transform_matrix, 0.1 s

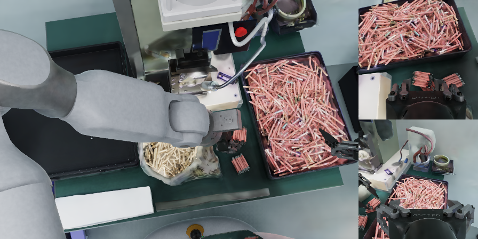R 303 -332 169, 78 24 -57, 29 -96 0, 102. L 333 -127 37, 6 -51 -86, -99 9 -12, 52. Camera 100 65 1012, 29 -5 -95, -16 -99 0
right matrix: 0.547 0.293 0.784 0.303 0.166 -0.956 0.242 -0.332 0.820 -0.002 -0.572 0.169; gripper: 0.102
left matrix: -0.134 -0.989 0.057 0.333 -0.856 0.087 -0.509 -0.127 0.499 -0.117 -0.859 0.037; gripper: 0.052

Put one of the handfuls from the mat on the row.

left matrix: -0.135 -0.989 0.057 0.334 -0.856 0.087 -0.509 -0.127 0.499 -0.117 -0.859 0.037; gripper: 0.026
